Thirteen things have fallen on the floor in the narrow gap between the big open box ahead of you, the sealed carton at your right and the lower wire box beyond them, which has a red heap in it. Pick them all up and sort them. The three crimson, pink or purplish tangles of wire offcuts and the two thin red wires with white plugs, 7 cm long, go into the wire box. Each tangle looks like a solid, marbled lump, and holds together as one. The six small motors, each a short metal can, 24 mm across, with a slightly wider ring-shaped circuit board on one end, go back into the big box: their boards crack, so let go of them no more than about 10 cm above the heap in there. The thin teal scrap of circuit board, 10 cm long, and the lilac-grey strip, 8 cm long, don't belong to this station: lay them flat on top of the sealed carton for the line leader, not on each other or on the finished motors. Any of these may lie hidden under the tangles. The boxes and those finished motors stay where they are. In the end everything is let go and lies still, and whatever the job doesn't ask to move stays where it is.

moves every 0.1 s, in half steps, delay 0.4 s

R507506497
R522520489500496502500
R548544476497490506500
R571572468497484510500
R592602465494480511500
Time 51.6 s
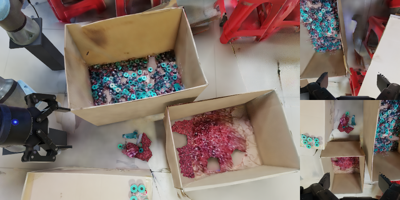C576 R449627264546589505490500599088 L431623424548587503492501600088

R603630468494476513500
R611658475492472515500
R611684487492470515500
R603708502492468517500
R588726521492466517500
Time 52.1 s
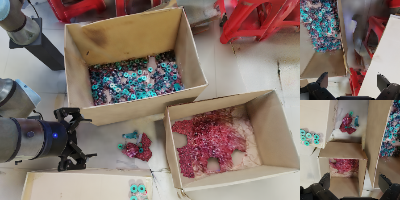C576 R463641258541591507480501598088 L431623424548587503492501600088

R570736536492466517500
R548742549492466517500
R524734558492468517500
R503722563492468515500
R487700563492470513500
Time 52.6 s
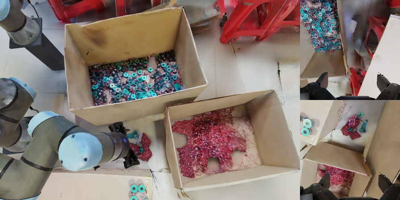C576 R486686258527596509456503590088 L431623424548587503492501600088

R474674557494474511500
R469642548495478509500
R470606538495484507500
R481564523497490506500
R490528511
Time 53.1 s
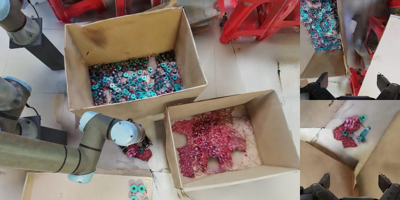C576 R489736271513599508435502576088 L431623424548587503492501600088

R498508502
hold
hold
hold
hold
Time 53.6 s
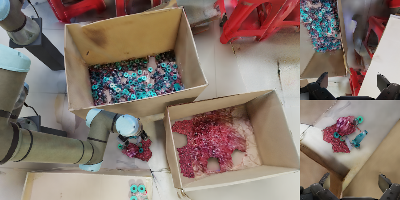C576 R484754277508599507428501569088 L431623424548587503492501600088

R502512500498496500500
R506548501498488500500
R508598501498478502500
R504644503497468504500
R491676505497462504500
R477692509497458504500
R460694512497458506500
R451676515497462506500
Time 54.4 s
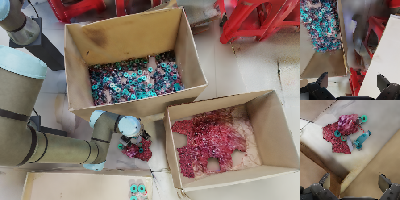C576 R485765277507600507422501563088 L431623424548587503492501600088

R452642513499470504500
R464592509500480502500
R483542506500490500500
R496510501
hold
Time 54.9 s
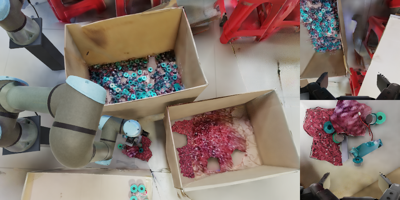C576 R479806280502600506407499536088 L431623424548587503492501600088

hold
hold
R501510504500500500460
R505522509500500500460
R507524509500500500460
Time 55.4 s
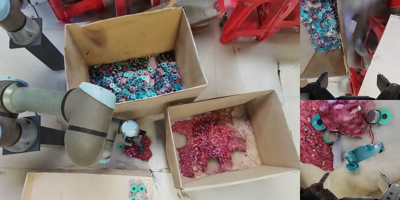C576 R476814280501600506405499530088 L431623424548587503492501600088

R505526505500500500476
R502528502500500500492
R500534502
R500532502
R502526500
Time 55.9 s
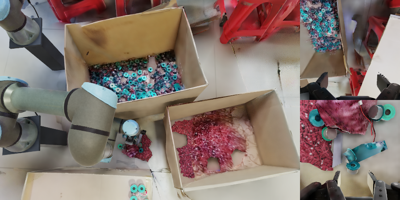C576 R476817282501600506404499530050 L431623424548587503492501600088

R502520500
R502514500
R500510502
R500504500500502500460
R500500500500502500460
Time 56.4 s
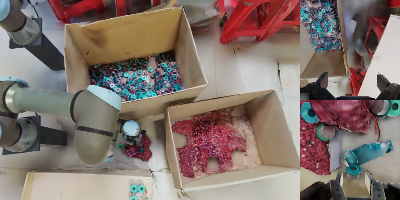C576 R476824282501600506404499529045 L431623424548587503492501600088

R502500500500500500460
R502500500500500500475
R502500500500500500478
R500500500500500500478
R500500500500500500478
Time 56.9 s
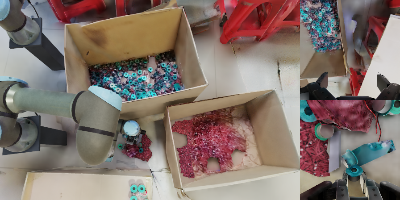C576 R476825282501600506405499530025 L431623424548587503492501600088

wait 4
R500474500
R500450498
R503406496
R505384495
R507366493
R509368491
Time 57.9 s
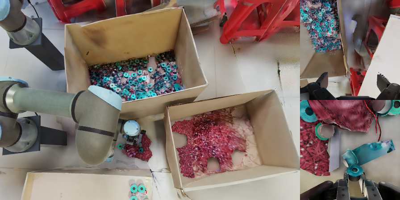C576 R476823282501600506405499530023 L431623424548587503492501600088

R512368490
R512368488
R514370486
R516370486
R520368487
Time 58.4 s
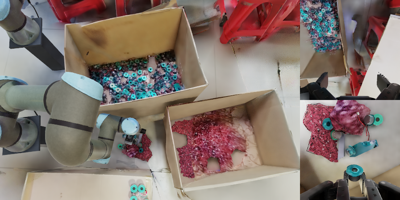C576 R477797281501600506405499530023 L431623424548587503492501600088

R520366489
R520366491494500499490
R521368493490500501490
R522370501486500500490
R521370509486500500490
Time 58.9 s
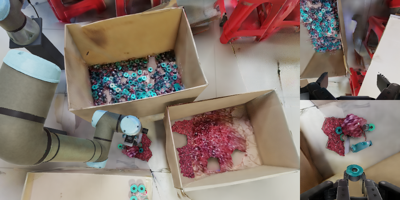C576 R480768279500600506405499530023 L431623424548587503492501600088

R517370523486500500490
R514370530486500500490
R510376546484500500490
R506380555484500500490
R500386569484500500490
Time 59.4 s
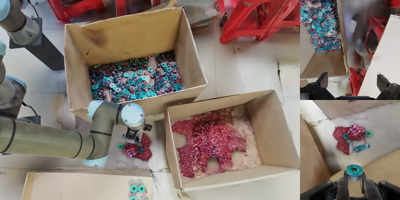C576 R485738279500600498405501530023 L431623424548587503492501600088

R498390574484500500490
R492396584482500499490
R490402587482500499490
R485408593484500500490
R482410596486500500490
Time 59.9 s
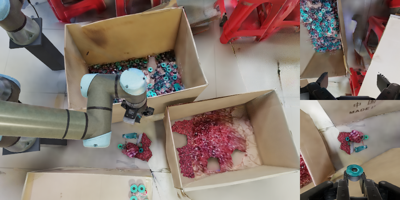C576 R486711291499599486405503530023 L431623424548587503492501600088

R480414600486500500490
R478416600486500500490
R477422602486500500490
R475426604488500500490
R485454566492500499490
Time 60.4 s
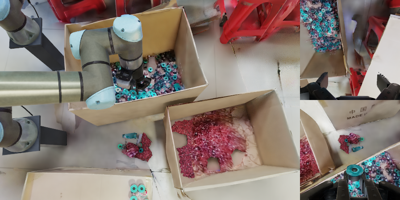C576 R483690311499596473404507529023 L431623424548587503492501600088

R494480527
hold
hold
hold
R507512505
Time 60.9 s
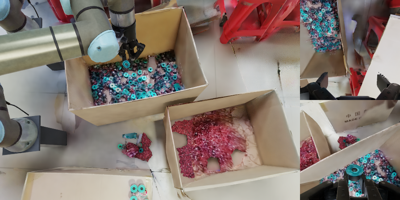C576 R478675332499593465404510528023 L431623424548587503492501600088

R524546518502500500490
R547598537504500501490
R565650558508500499490
R571698571508500499490
R568736576510500497490
R554766574510500499490
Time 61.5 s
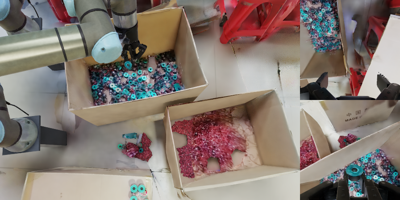C576 R481680333499594465405510528023 L431623424548587503492501600088

R537786570512500500490
R511792562512500500490
R490788553512500500490
R470768540510500499490
R456740526508500499490
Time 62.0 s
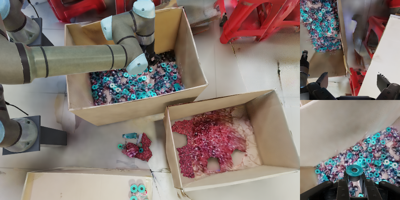C576 R495729348500596472405509529023 L431623424548587503492501600088

R451698517508500499490
R454650510506500499490
R467594505
R484540502
R494510501
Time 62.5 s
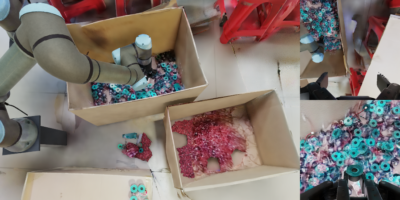C576 R492789358501598480405507530023 L431623424548587503492501600088

hold
hold
hold
R500500502500498500522
R500500502500498500522
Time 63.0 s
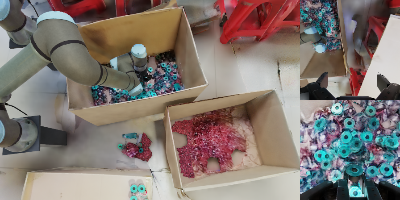C576 R486805359501598482405507530023 L431623424548587503492501600088

R500500502500500500522
R500500500500500500513
hold
hold
hold
hold
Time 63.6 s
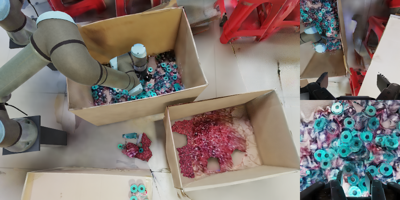C576 R486805359501598482405507529044 L431623424548587503492501600088

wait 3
R500476500
R500450500
R500408498
R500386498
R499370496
R497370493
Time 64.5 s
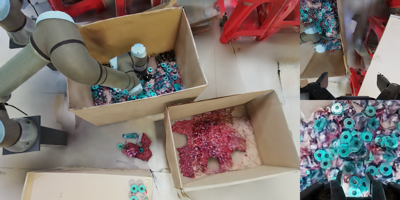C576 R486804359501598482405506529045 L431623424548587503492501600088

R495372491502500500500
R494372487504500499500
R492372483504502499500
R491372479505504497500
R490376472507508497500
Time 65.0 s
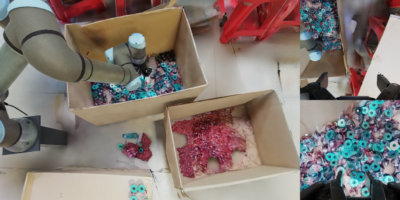C576 R485778358501598482405506529045 L431623424548587503492501600088

R489378466507512495500
R488380456507516495500
R487382450507516495500
R487390438507518495500
R487394432507518495500
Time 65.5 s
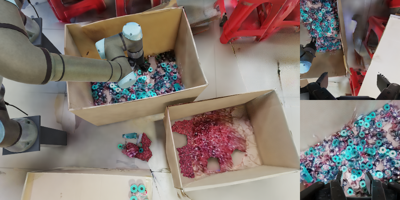C576 R483750353502599486406507532045 L431623424548587503492501600088

R491402420507520495500
R492406414508520497500
R497414407508520497500
R499416405507520497500
R504420402507518495500
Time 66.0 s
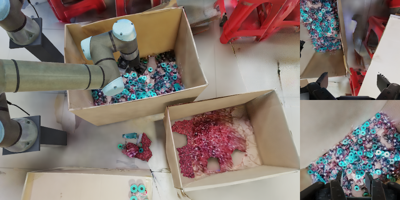C576 R480725340504599490411508545045 L431623424548587503492501600088

R506422400507518497500
R510426398507516497500
R515426397507516497500
R519426398507516497500
R521426398507514497500
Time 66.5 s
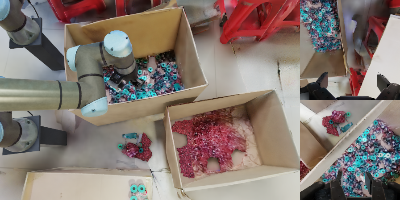C576 R480706319506600495419507558045 L431623424548587503492501600088

R513452435504510499500
R506476473
hold
hold
hold
